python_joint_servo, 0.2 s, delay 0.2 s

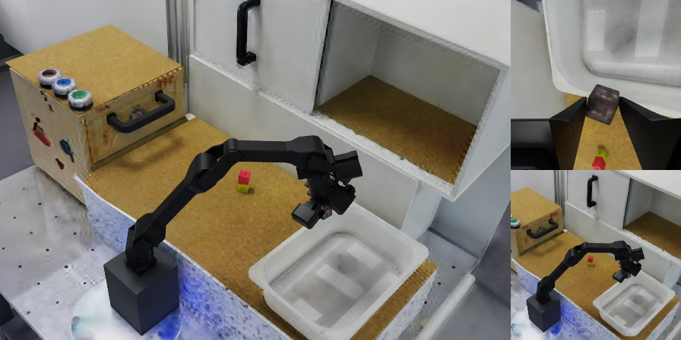R joints -44 125 124 -72 -15 47, 382 -306 164, 38 -1 -92, -92 -2 -38, 35. Camera -565 -838 1184, 59 48 -65, 67 -74 6
arm.servo_j([-0.769, 2.187, 2.167, -1.253, -0.264, 0.825])
arm.gripper.move(0.035)

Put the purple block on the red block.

arm.servo_j([-0.367, 2.084, 1.913, -1.206, -0.275, 0.761])
arm.gripper.move(0.017)
